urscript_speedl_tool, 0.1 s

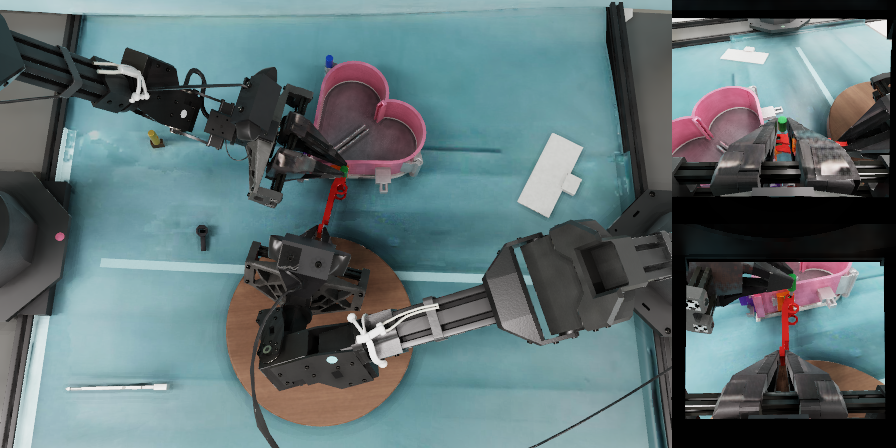R 10 773 207, 21 47 86, 97 0 -24, 5. L 32 727 284, 93 27 -24, -25 2 -97, 9. Camera 815, 4 96 27, 100 -4 0

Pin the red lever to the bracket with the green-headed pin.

speedl(in_tool([0.000, 0.000, 0.000, 0.00, 0.00, 0.00]), a=5) # right
rq_move(255) # right
speedl(in_tool([0.000, 0.000, 0.000, 0.00, 0.00, 0.00]), a=5) # left
rq_move(255) # left
